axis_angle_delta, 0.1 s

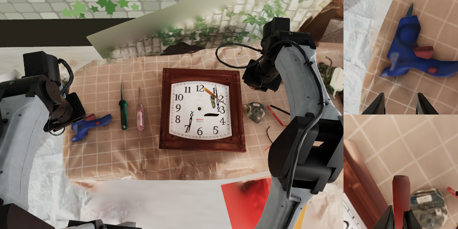R 491 -215 82, 17 -6 -98, -34 -94 -1, 11. L 304 326 127, 17 21 -96, 58 -81 -7, 31. Camera 101 16 702, 39 4 -92, 10 -99 0

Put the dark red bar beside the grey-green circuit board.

right position: 1.8 -3.2 -1.1; rotation: -0.03 -0.08 1.00 2.0; gripper: 0.0
left position: -3.8 2.7 1.3; rotation: -0.04 0.19 0.98 7.0; gripper: 3.2
